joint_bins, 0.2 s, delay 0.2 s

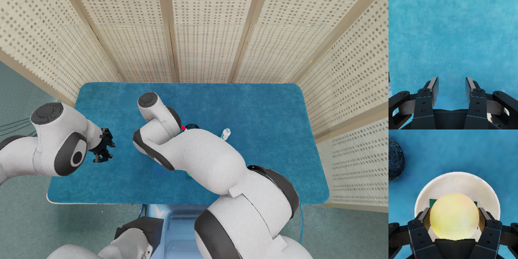R joints 29 41 13 -93 -12 132 146, 525 198 74, 0 0 -100, -60 80 0, 60. L joints -16 -23 34 -151 17 129 -137, 373 371 214, -3 0 -100, 99 12 -3, 36. Camera 249 7 894, 36 4 -93, 13 -99 1

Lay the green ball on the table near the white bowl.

128 125 129 127 129 126 128 205 128 128 128 128 128 128 128 108
